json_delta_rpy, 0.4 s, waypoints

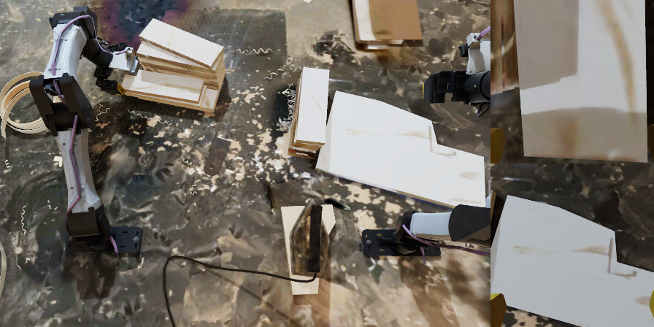R 277 -443 305, 50 -1 -87, -1 -100 1, 94. L 499 395 58, 5 -40 -92, -97 20 -14, 94. Camera -179 6 962, 39 1 -92, 1 -100 -1

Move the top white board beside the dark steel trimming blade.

{"left": {"position": {"x": -3.3, "y": -5.0, "z": -3.1}, "rotation": {"roll": -1.3, "pitch": 1.5, "yaw": 0.7}}}
